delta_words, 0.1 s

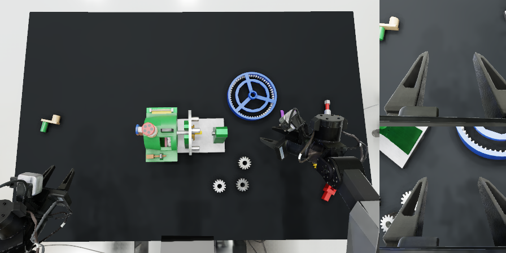R 236 744 79, -54 75 38, 76 24 60, 52. L -338 663 -28, 12 62 78, 99 0 -15, 46. Camera 853, 0 99 14, 100 0 0

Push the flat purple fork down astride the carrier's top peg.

R right 36 down 22 near 5 tipnear 6 cw 8 tipright 6 open 1 L right 0 open 1
